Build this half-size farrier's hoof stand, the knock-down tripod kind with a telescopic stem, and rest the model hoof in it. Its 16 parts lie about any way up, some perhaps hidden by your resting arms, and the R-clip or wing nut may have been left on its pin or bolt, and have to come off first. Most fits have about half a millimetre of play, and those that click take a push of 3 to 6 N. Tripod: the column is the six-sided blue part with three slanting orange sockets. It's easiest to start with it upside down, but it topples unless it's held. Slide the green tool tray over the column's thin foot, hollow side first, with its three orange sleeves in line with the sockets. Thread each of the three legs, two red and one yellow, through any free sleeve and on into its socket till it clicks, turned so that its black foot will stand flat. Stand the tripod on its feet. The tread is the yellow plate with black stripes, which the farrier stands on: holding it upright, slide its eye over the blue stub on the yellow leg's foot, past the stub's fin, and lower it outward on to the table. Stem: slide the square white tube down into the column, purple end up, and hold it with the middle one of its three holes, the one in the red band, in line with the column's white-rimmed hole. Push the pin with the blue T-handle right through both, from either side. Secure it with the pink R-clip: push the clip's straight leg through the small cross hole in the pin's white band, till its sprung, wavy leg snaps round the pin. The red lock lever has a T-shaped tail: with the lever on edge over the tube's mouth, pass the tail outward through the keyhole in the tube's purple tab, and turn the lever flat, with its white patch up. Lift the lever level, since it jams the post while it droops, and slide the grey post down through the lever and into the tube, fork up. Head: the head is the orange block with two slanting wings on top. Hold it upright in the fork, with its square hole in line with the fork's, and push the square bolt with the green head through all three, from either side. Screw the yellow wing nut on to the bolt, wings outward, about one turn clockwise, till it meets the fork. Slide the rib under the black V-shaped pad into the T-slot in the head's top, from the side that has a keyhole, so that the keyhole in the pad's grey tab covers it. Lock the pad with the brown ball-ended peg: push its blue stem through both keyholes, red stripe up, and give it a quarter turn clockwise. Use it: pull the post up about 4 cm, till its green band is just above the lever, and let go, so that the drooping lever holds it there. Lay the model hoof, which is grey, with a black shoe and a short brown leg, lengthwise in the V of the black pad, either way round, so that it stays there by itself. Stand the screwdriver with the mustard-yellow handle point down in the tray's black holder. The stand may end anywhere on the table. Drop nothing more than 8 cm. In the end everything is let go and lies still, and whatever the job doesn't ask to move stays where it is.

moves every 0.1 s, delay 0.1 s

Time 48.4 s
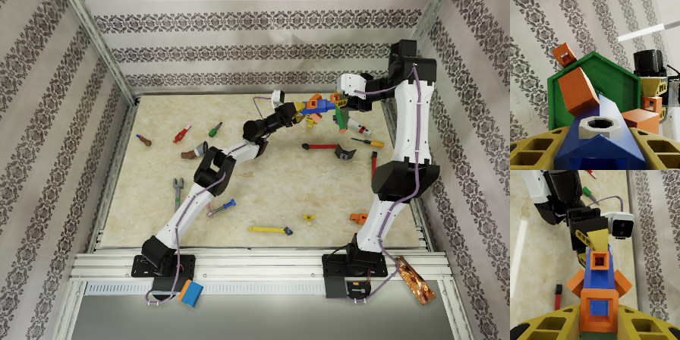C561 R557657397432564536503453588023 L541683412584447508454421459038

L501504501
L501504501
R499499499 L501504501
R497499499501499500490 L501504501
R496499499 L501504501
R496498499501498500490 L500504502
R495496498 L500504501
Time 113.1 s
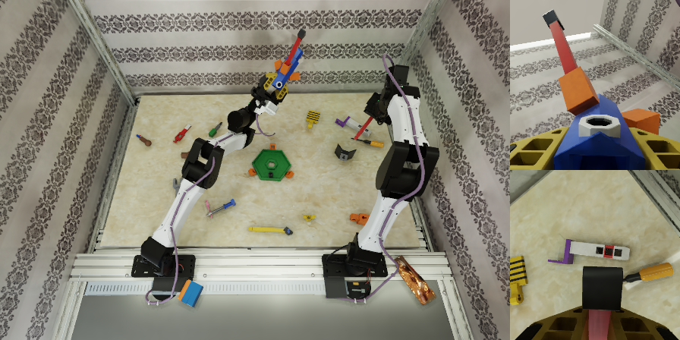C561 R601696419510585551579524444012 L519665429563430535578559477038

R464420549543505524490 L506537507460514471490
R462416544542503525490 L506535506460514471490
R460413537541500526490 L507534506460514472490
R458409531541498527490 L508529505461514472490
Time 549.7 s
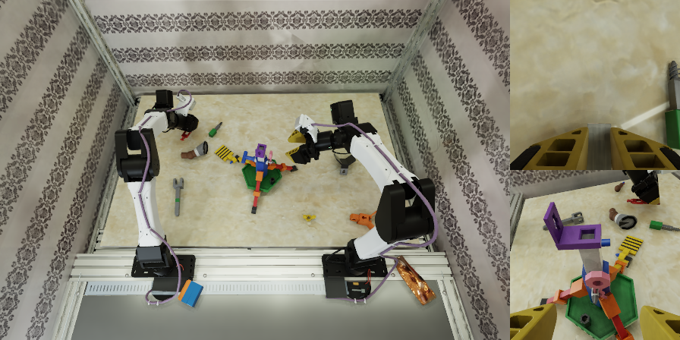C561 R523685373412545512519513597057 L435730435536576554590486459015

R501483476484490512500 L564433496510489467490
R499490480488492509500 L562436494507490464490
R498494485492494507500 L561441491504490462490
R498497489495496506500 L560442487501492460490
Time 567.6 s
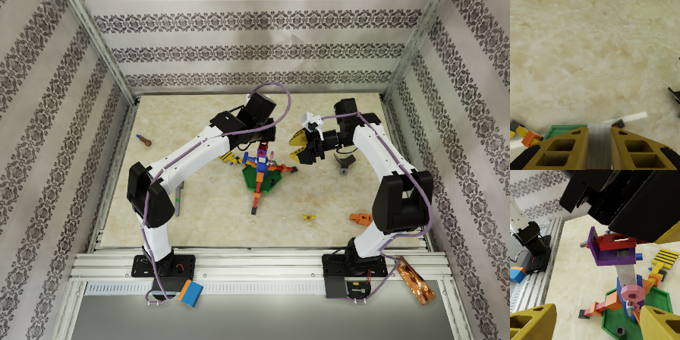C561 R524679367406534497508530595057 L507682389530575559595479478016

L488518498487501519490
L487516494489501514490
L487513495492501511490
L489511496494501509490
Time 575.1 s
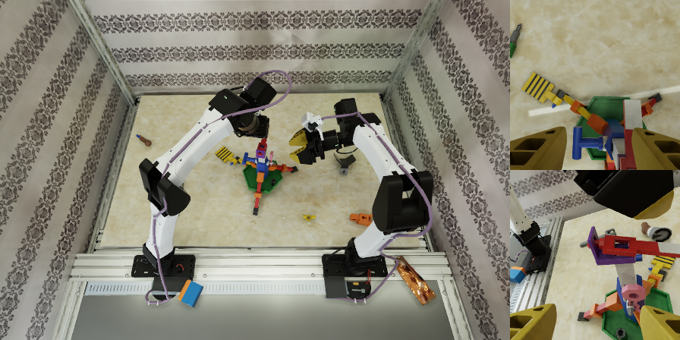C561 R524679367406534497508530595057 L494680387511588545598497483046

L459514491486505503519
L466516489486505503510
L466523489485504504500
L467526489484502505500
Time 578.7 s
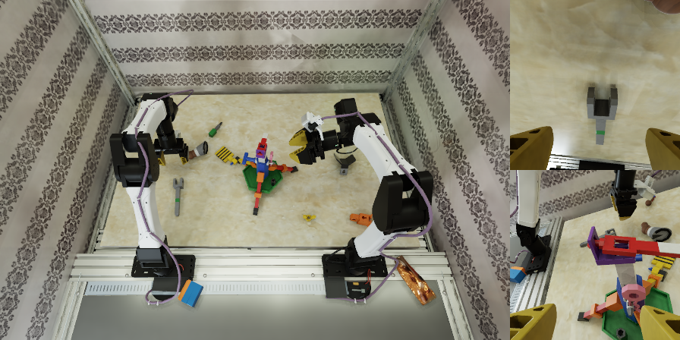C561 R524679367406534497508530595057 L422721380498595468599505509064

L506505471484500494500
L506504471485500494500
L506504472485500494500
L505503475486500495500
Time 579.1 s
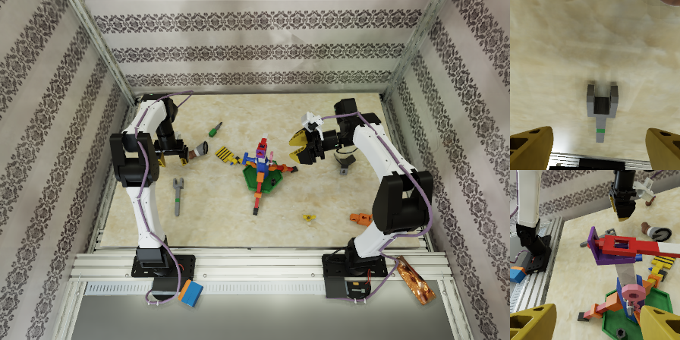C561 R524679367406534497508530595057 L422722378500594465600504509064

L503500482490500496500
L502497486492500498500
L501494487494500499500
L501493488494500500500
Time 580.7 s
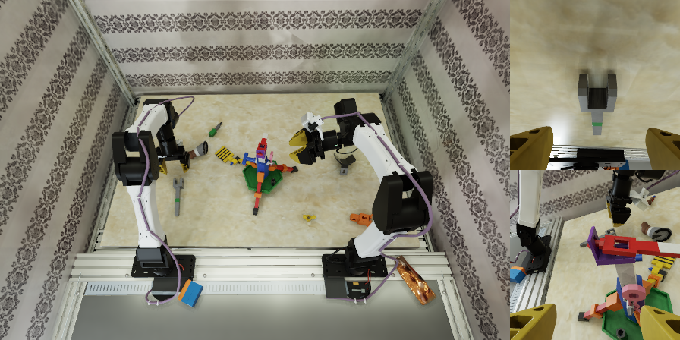C561 R524679367406534497508530595057 L423726372503589455600501509064

L500520494
L500519505508500501500
L501520514512500501500
L501522519515500501500
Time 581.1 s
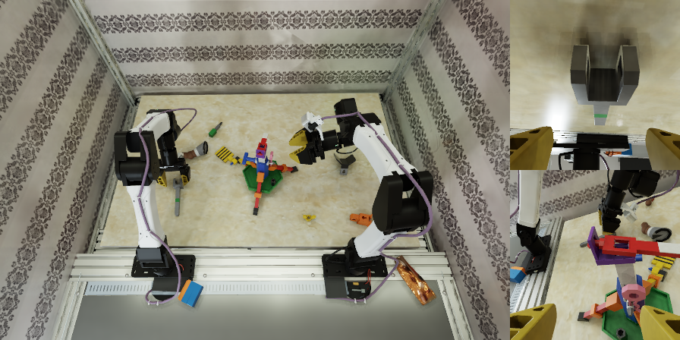C561 R524679367406534497508530595057 L423729362504582443600502509064

L501523522517500501500
L501520526518500501500
L501518528519500501500
L501517528519500501500
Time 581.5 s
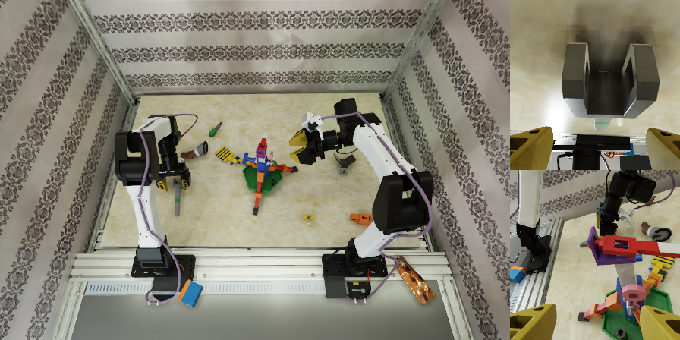C561 R524679367406534497508530595057 L423733359504581441600502509064

L501519526518500501500
L501517527518500501500
L501516528519500501500
L501516528518500501500
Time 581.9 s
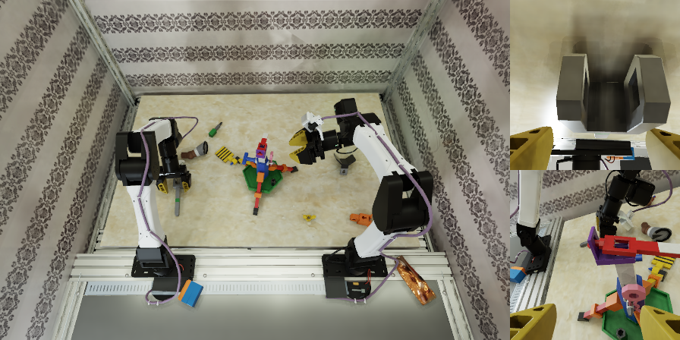C561 R524679367406534497508530595057 L423735358504581441600502509064

L501514528518500501500
L501512529518500501500
L501512529518500501500
L501511529518500501500
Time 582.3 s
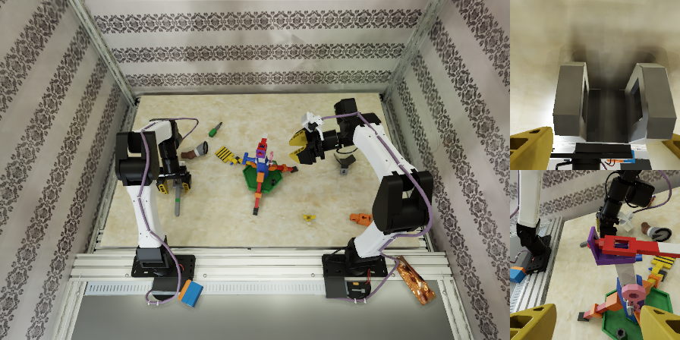C561 R524679367406534497508530595057 L423736358504581442600502509064

L502511529518500501500
L501509528517500501500
L501507526515500501500
L500507522512499500500
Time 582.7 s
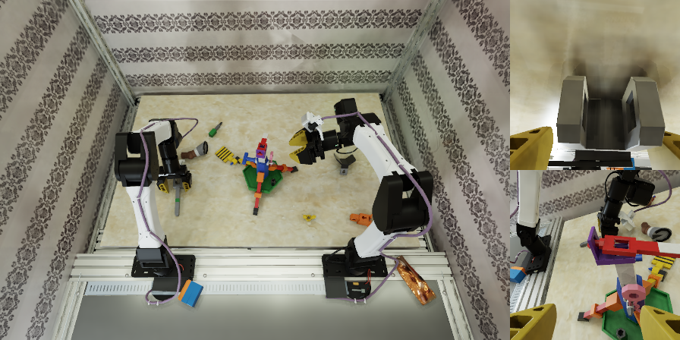C561 R524679367406534497508530595057 L423737360504585447600501509064

L500508517509499500500
L500507513507499500500
L501505510505500500500
L500503506
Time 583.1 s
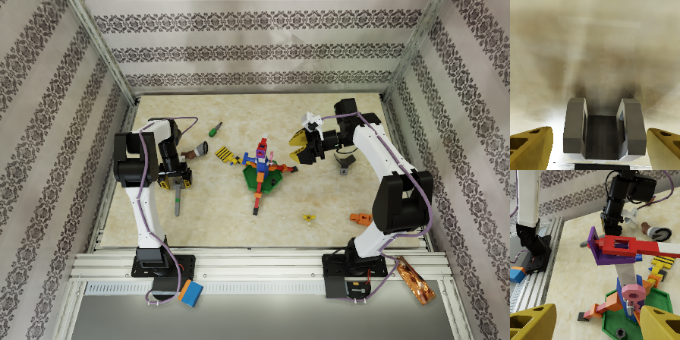C561 R524679367406534497508530595057 L423738364503588454600501509064

L500501502
hold
hold
hold
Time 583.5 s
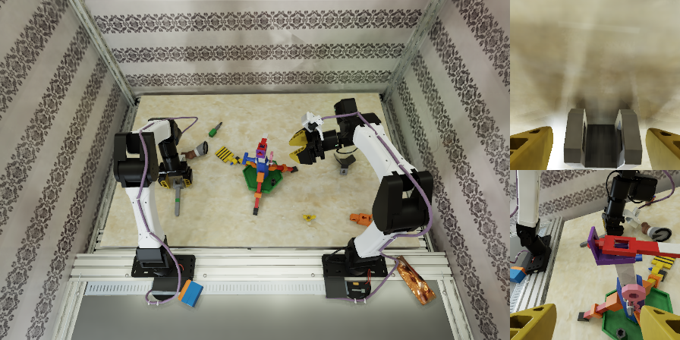C561 R524679367406534497508530595057 L423739365503590456600500509064

hold
L500500499499500500460
L500500499499500500460
L500500499499500500460
L500500499499500500467
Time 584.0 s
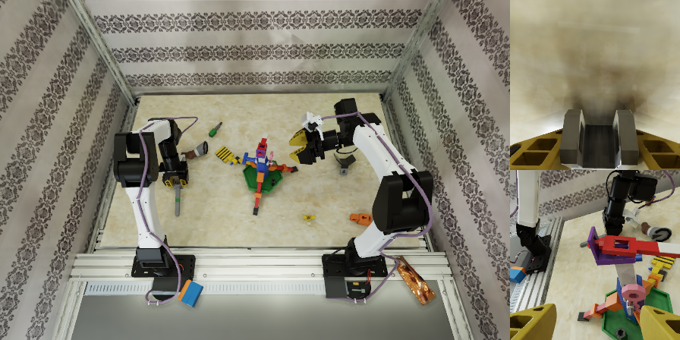C561 R524679367406534497508530595057 L423739365504590456600500509034

L500500499499500500467
L500500499499500500467
L500492499
L500485499
L500477499
L500470499
L500473499
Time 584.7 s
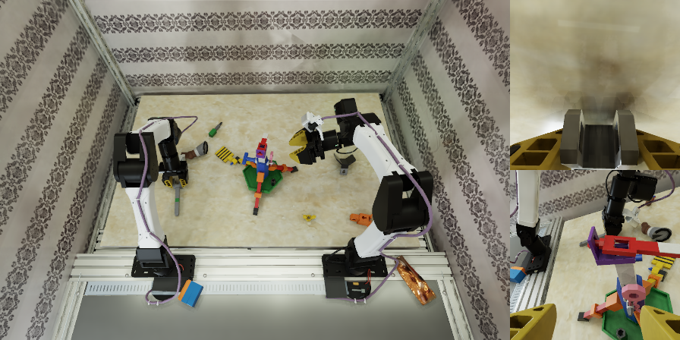C561 R524679367406534497508530595057 L423737365504589455600500509034

L500481498
L500488496
L500492497
L500492498
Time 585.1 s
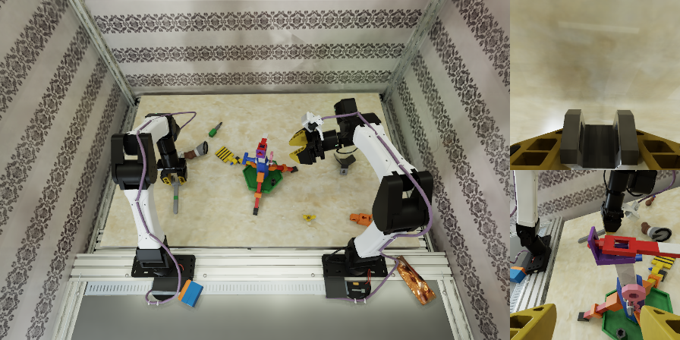C561 R524679367406534497508530595057 L423733365504590456600500509034

L500493499
L500494499
L500496499
L500498499
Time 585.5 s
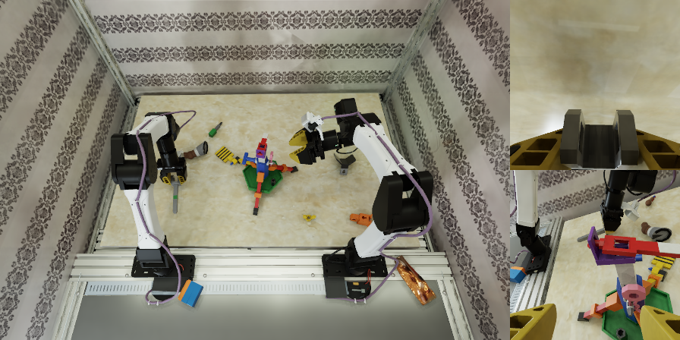C561 R524679367406534497508530595057 L423732365504589455600500509034

hold
hold
hold
hold
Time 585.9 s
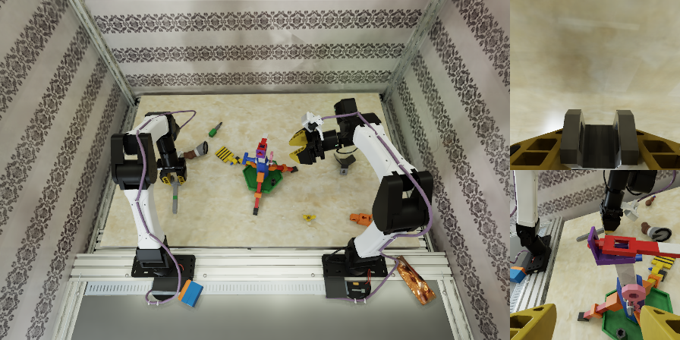C561 R524679367406534497508530595057 L423731365504589454600501509034

R499501506503500501481 L502497503503502502490
R499503511507500501481 L505496505505504503490
R497508525516499504490 L511489511512508508490
R495513537525499506500 L517485517518513512490
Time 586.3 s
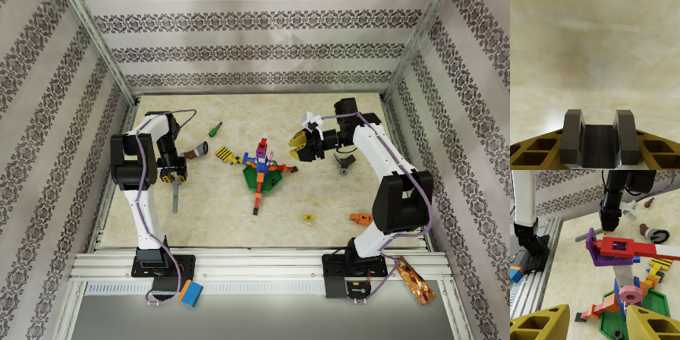C561 R524679368406533498507527596039 L424730365503590456600501508034

R494518547533498509500 L524479523526517515490
R494520551539497511500 L526477527531519517490
R496514550545497512500 L528475528535517517490
R497508546549496512500 L529473531537515516490
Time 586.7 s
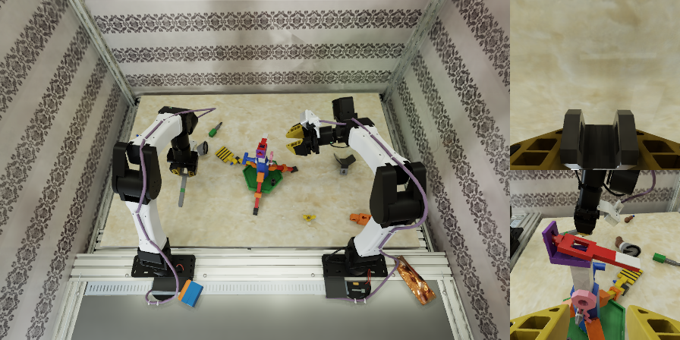C561 R522685380404527506506501600039 L435720369488597479599510490034

R498502537552495512500 L531468530540513513490
R499499530553494511500 L534463531542512510490
R501499520553494510500 L537456527543510506490
R502498513554494509500 L539451525545508503490
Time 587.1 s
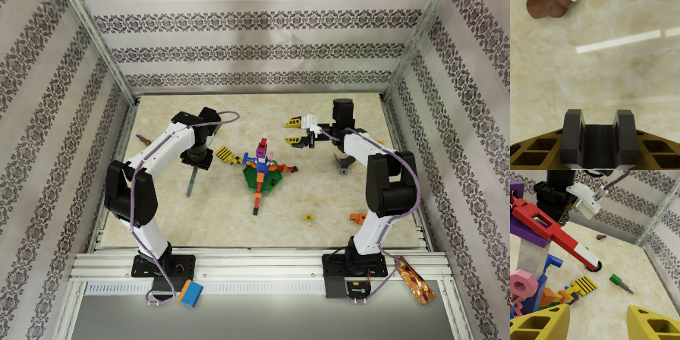C561 R521688390402514511505459591039 L448707371479597516595524478034

R503499503554494508500 L540446519545505499490
R504499496554494506500 L540442515545504495490
R505500490551495505500 L539438510545502491490
R506500486548496504500 L538434506545501487490
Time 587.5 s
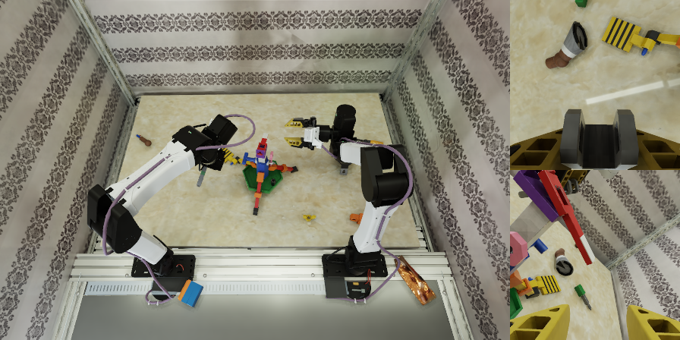C561 R522690391400501508504423563039 L461691369486585551592530475034

R505501487538497503500 L534431500543499482490
R505502489529498502500 L532428496541498479490
R503502495519500501500 L532429500535496477490
R503505499511501501500 L534430505529495477490
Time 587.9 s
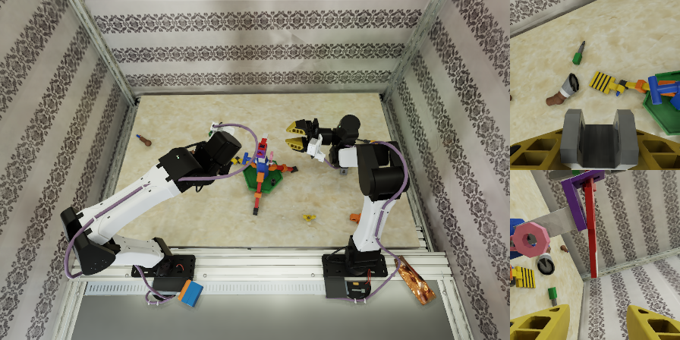C561 R523689387400497502504406533039 L471672362503565576594524476034

R502507502505502501500 L541435519520494479490
R502509503502503501500 L550434529515494480490
R502510504499503501500 L556445537509495484490
R502510504498503501500 L558462538504496489490
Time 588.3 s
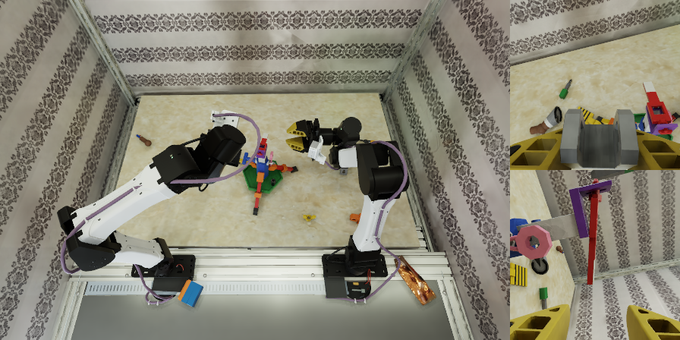C561 R523688385400496500504403524039 L482653364514552585597510478034

R502509505497503501500 L553481534500497492490
R502504504497503501500 L549493530499499492490
R501500504498503501500 L538508523499499493490
R500499504 L532516519500499494490
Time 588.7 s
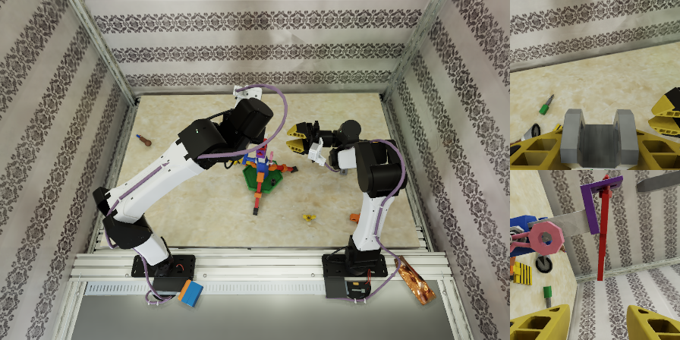C561 R523691386400496501504403526039 L496646372516552584598504479034

R500499503 L524513516501499494490
R500499502 L520508515503499494490
L518505514504498494490
L517504515504498495490
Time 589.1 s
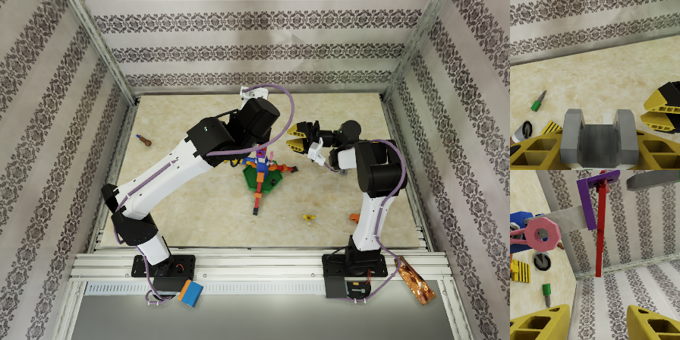C561 R524690386400495503505404526039 L499649372517555582597503477034

L517503515505498495490
L517503515505498495490
L516502515505498494490
L514497513505498494490
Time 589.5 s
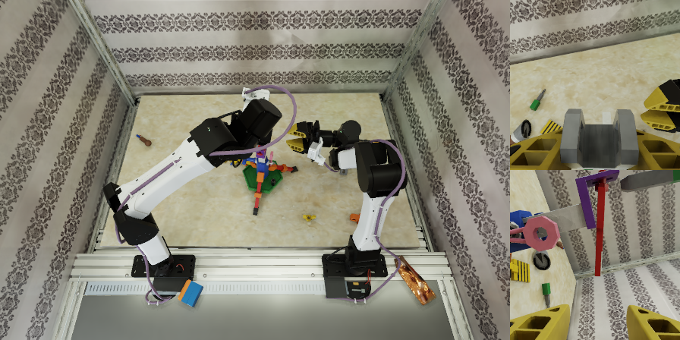C561 R524690387400495503505404526039 L500651373517556581597504477034

L510491511506498493490
L506487508506498493490
L503487506505498494490
L500490504504498496490
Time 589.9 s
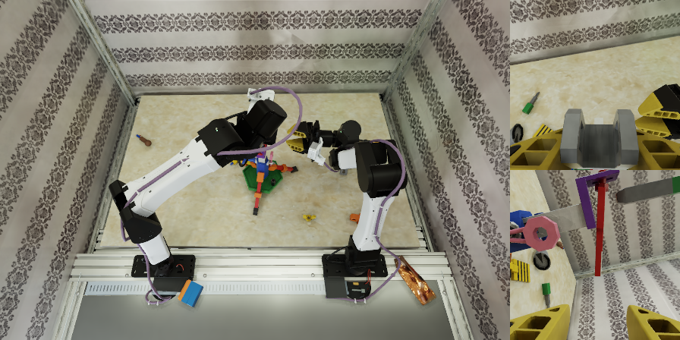C561 R524690387400495503505404526039 L503652375518554582597501478034

L499493503502499498490
L498495501
L498497500
L498497499
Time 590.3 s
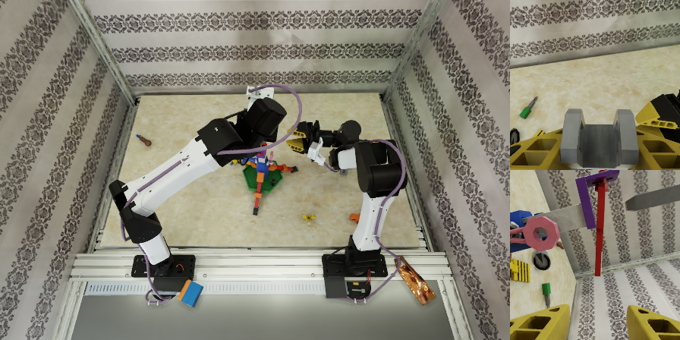C561 R524690387400495503505404526039 L504651376518551584598499479034

L499497499
L499497499
L499497499
L499497499
L499497499
L499497499
L499498499
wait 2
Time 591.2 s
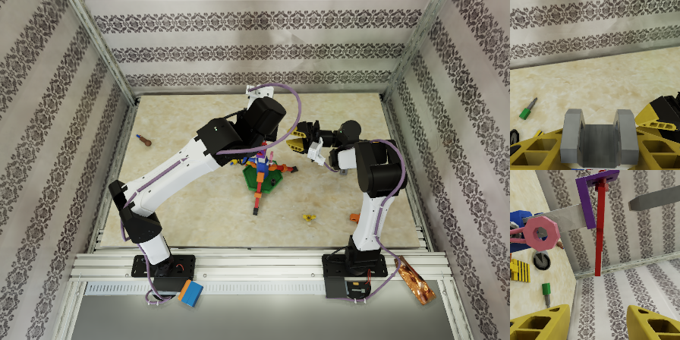C561 R524690387400495504505404526039 L504650376519551584598499479034

hold
hold
hold
hold
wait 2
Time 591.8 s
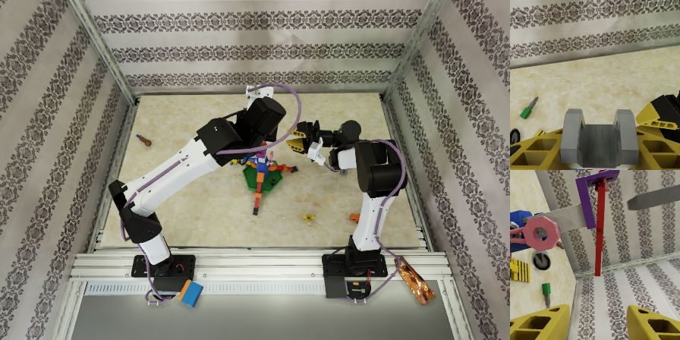C561 R524690387400495504505404526039 L503650376518551584598499479034

hold
R495500500
R491499500
R479499502500499500500
R469497503
R462495504501500502500
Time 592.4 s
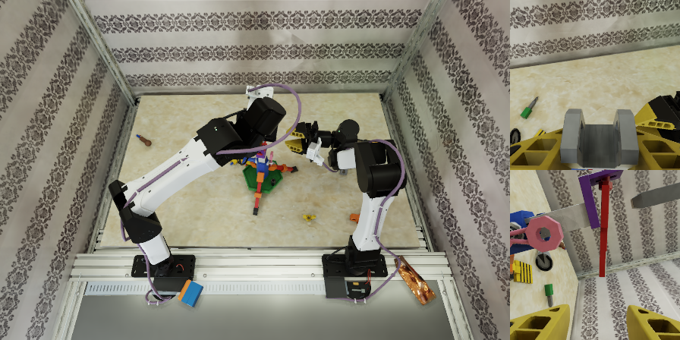C561 R521692386400496503505404529039 L503650376518552584598499479034

R465491507502501502500
R476490510503502502500
R480493511503503501500
R482495510503503501500
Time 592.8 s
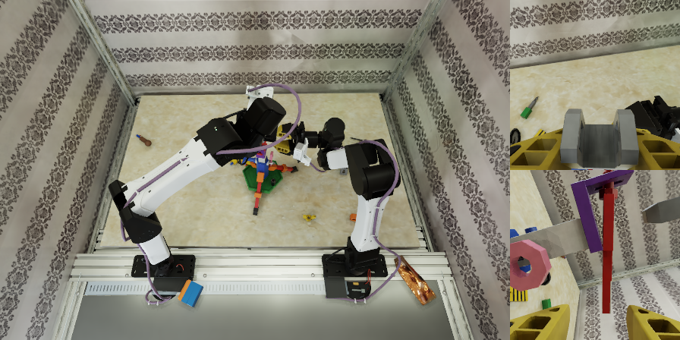C561 R512691386400495501505405530039 L503650376518551584598499479034

R483496508502502501500
R484495507503501501500
R486496508503501501500
R486496508503502501500
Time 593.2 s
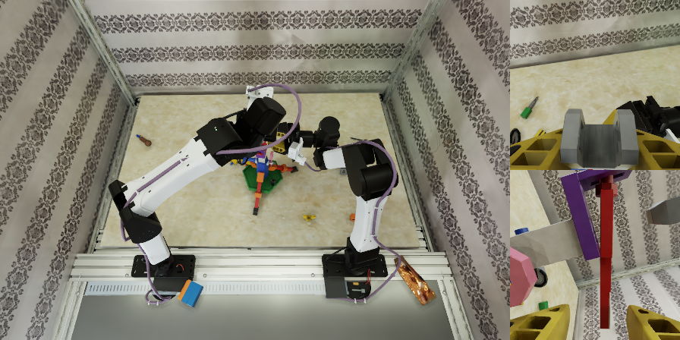C561 R508691386400495501505405530039 L503650376518551584598499479034

R486497507
R486498507
R487498507
R489498507
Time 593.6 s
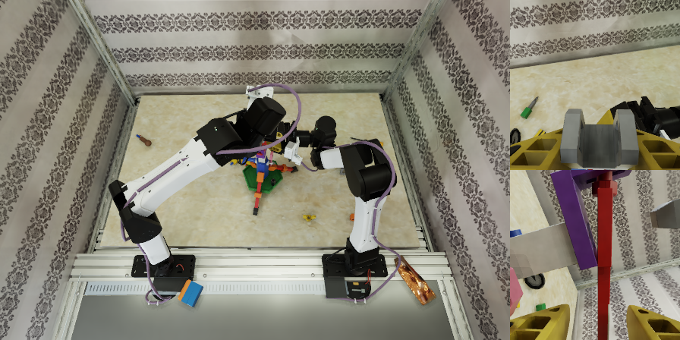C561 R505690386400495502506405530039 L503650376518551584598499479034

R492499507
R493499506
R494499506
R494499506
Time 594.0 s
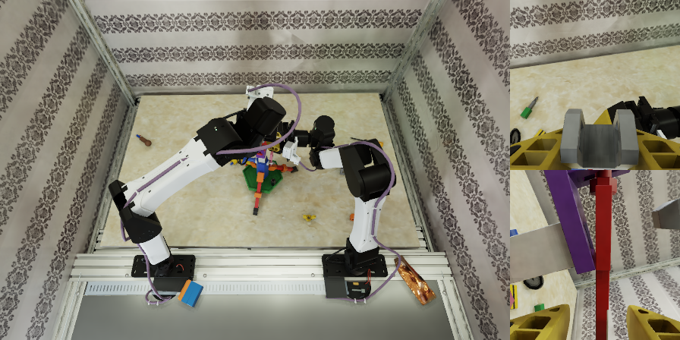C561 R504690387400495503506405530039 L503650376518551584598499479034

R494498506
R495500505
R497502503
R499503501
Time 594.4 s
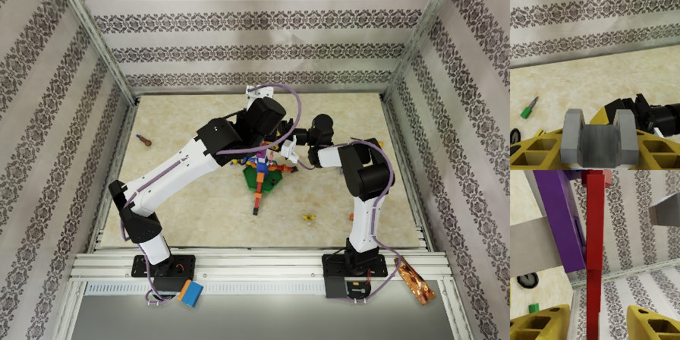C561 R503689388400494503507404528039 L503650376518551584598499479034

hold
hold
hold
R500499500500499500462
